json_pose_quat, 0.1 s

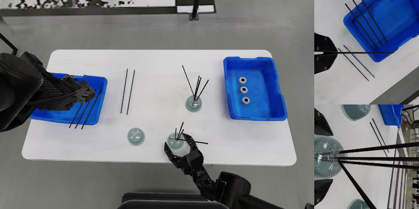R 344 -43 22, 80 44 -42, 48 -88 0, 80. L 429 252 278, 39 -5 -92, 68 -66 32, 3. Camera 151 -1 856, 39 4 -92, 3 -100 -3
{"right": {"position": [0.344, -0.043, 0.022], "rotation": [0.134, -0.816, -0.207, -0.523], "gripper": 0.080}, "left": {"position": [0.429, 0.252, 0.278], "rotation": [0.104, 0.894, 0.400, 0.171], "gripper": 0.003}}

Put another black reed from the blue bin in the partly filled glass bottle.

{"right": {"gripper": 0.059}, "left": {"position": [0.462, 0.193, 0.320], "rotation": [0.105, 0.853, 0.493, 0.135], "gripper": 0.000}}
